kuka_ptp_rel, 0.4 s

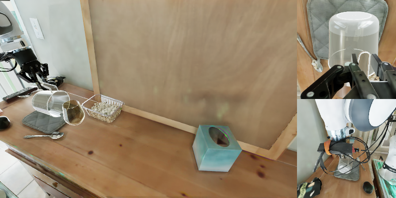R joints -3 -13 30 -136 -11 117 114, 411 146 157, 2 -31 -95, 99 15 -2, 29. Camera 75 -563 524, 75 33 -57, 44 -90 5

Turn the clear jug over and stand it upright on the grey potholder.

PTP_REL {A1 1.84, A2 -1.90, A3 -9.29, A4 -2.72, A5 16.42, A6 3.10, A7 -16.06}
GRIP(29.3)
